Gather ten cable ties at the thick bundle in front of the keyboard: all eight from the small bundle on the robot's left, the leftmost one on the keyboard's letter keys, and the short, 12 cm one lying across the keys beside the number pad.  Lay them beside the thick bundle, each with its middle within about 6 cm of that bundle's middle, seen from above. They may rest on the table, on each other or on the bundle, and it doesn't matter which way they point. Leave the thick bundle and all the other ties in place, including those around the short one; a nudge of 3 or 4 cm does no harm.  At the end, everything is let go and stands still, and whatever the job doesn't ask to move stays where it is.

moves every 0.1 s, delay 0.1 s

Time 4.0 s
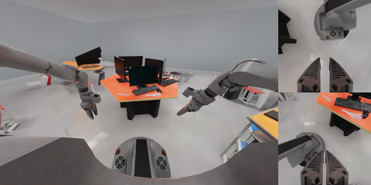C530 R572608355470591527566500575010e631541266 L405627360501600497492497400039e397488295 E500530

L483493504503496502500
L483495502502495502500
L485497498500496501500
L484502494499497502500
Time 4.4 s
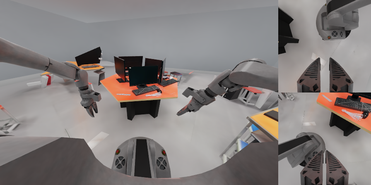C530 R572608355470591527566500575010e631541266 L404624363501600500493501400039e399485295 E500530

L489504493
L494502495
L496502496
L497501498
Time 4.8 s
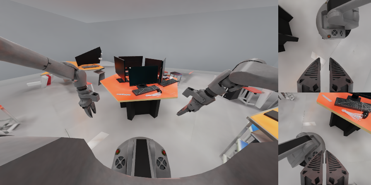C530 R572608355470591527566500575010e631541266 L401624362500600500495500400039e399484295 E500530

L498501498
L498501499
hold
hold
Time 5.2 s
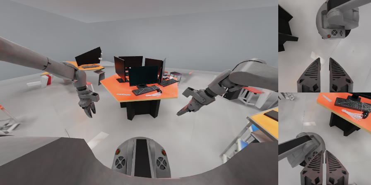C530 R572608355470591527566500575010e631541266 L401625361500600500495500400039e400484296 E500530

B505499499
B510499499
B515498499
B519497500
B521496500
B521495500
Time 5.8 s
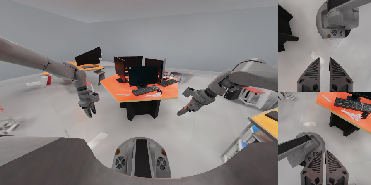C531 R575610357471591528569500573010e631543266 L404627369500600500492500400039e401486303 E500530

B522495500
B521495500
B522495500
B522495500
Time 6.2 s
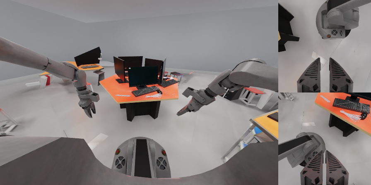C530 R571612359470591528568500573010e628544269 L400628369500600500493500400039e397487303 E500530

B522494500
B522494500
B522494500
B521494500
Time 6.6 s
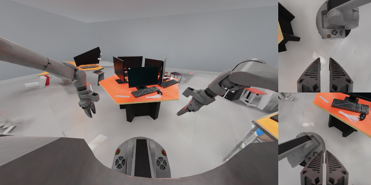C530 R574608356471591528569500572010e630541265 L403624368500600500492500400039e400484302 E500530

B521494500
B521494500
B521495500
B522495500
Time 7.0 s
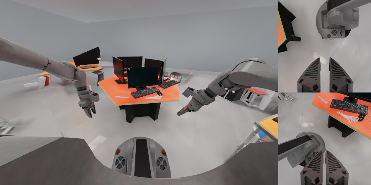C530 R575609357470591528568500573010e631542267 L404626368500600500493500400039e401485302 E500530

B522495500
B522494500
B522494500
B522494500
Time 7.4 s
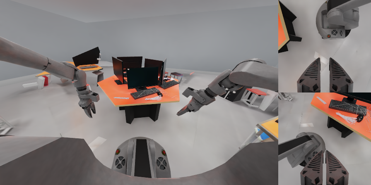C530 R576608359470591527567500574010e634540269 L405624368500600500494500400039e403484302 E500530

B522494500
B522494500
B521495500
B521495500
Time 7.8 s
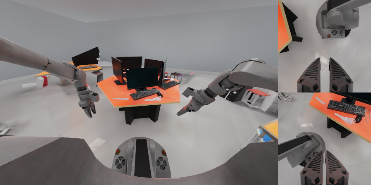C530 R570611356471591528569500573010e626543265 L399627368500600500492500400039e396486302 E500530

B521495500
B521494500
B522494500
B522494500
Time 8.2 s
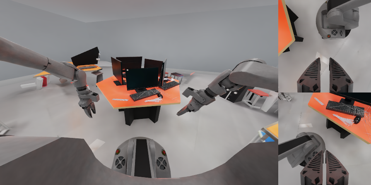C530 R573605358470591528568500573010e631538268 L402622368500600500493500400039e400481302 E500530

B522494500
B522494500
B522495500
B522495500
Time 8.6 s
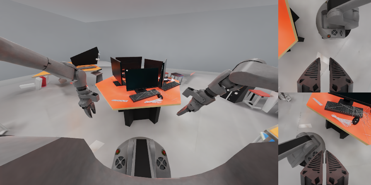C530 R574610359470591527568500574010e631543269 L403626368500600500494500400039e400486302 E500530

B522495500
B521494500
B521494500
B521494500
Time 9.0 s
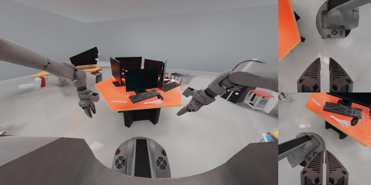C530 R576610359470591528568500573010e633543268 L405627369500600500493500400039e402486303 E500530

B521494500
B522494500
B522495500
B522495500
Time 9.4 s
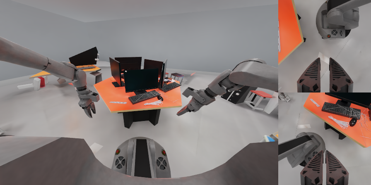C530 R574605357470591528568500574010e631537267 L403621367500600500494500400039e400481301 E500530

B522495500
B522494500
B522494500
B522494500
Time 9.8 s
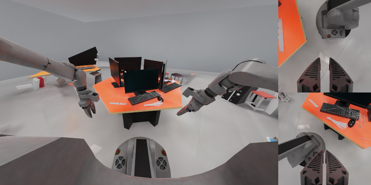C530 R578611362470591528568500574010e636543272 L407627371500600500494500400039e405487305 E500530

B521494500
B521494500
B521495500
B521495500
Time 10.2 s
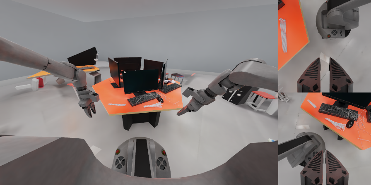C530 R574610356471591528569500572010e630543265 L403626369500600500492500400039e400486303 E500530

B522495500
B522494500
B522494500
B522494500
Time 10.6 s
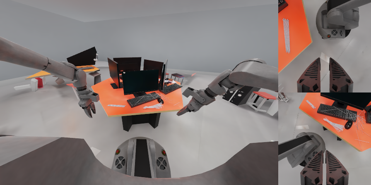C531 R575608357470591528568500573010e633541266 L404625367500600500493500400039e402484301 E500530

B522494500
B522494500
B521495500
B521495500
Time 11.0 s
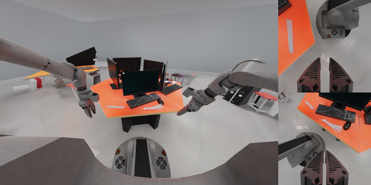C530 R575610358471591528568500573010e632543267 L404627369500600500493500400039e401486303 E500530

B521495500
B521494500
B522494500
B522494500
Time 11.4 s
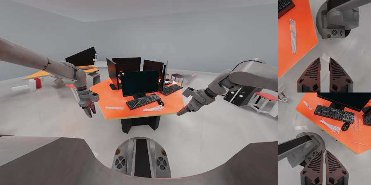C531 R574606353471591528569500573010e630539262 L403622364500600500492500400039e400482299 E500530

B522494500
B522494500
B522494500
B522495500
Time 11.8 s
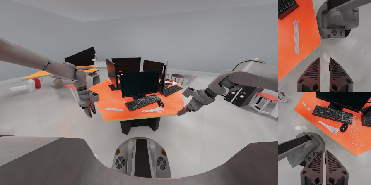C531 R575611355470591528568500573010e632543264 L404627365500600500493500400039e401486299 E500530

B522495500
B521495500
B521495500
B521494500
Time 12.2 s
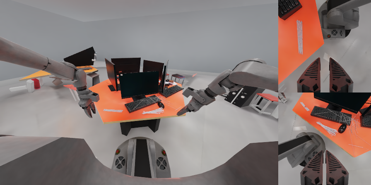C530 R573610356470591528568500573010e630543266 L402626366500600500493500400039e400486300 E500530

B521494500
B522494500
B522494500
B522494500
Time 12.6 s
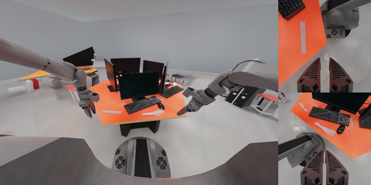C530 R576607357471591528569500573010e632540266 L405624369500600500492500400039e402483303 E500530

B522494500
B522494500
B522495500
B522495500
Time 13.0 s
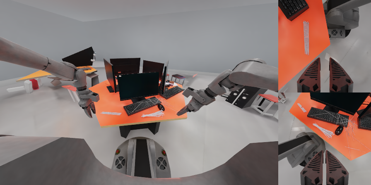C530 R573610362470591528568500573010e630543272 L402627373500600500493500400039e400486307 E500530

B522495500
B521495500
B521494500
B521494500
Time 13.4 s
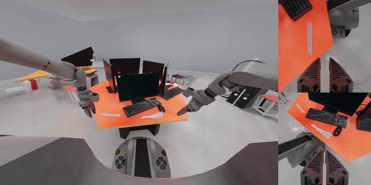C530 R575609358470591527568500574010e633541268 L404625367500600500494500400039e402484301 E500530

B521494500
B522494500
B522494500
B522494500
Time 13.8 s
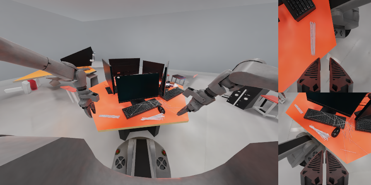C530 R575609357470591528568500573010e632542267 L404626367500600500493500400039e401485301 E500530

B522495500
B522495500
B522495500
B522494500
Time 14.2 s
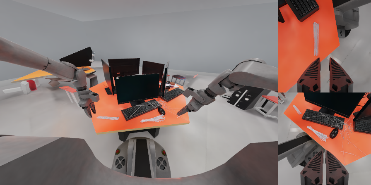C530 R580607361470591528568500573010e637539270 L408623371500600500493500400039e406482305 E500530

B521494500
B521494500
B521494500
B521495500
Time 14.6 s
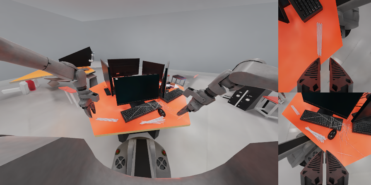C530 R573607361470591528568500573010e630540271 L402623371500600500493500400039e400483305 E500530

B522495500
B522495500
B522494500
B522494500
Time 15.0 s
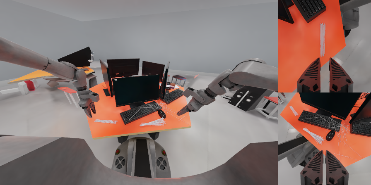C530 R572612359470591528568500573010e629545268 L401629370500600500493500400039e399488304 E500530

B522494500
B517495500
B512496500
B507497500
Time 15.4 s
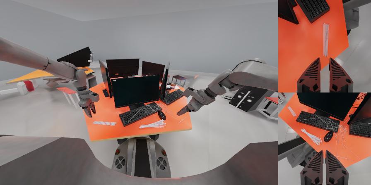C531 R576614356470591527568500574010e633547265 L405630365500600500494500400039e403490299 E500530

hold
hold
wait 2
L505504499
L511508498
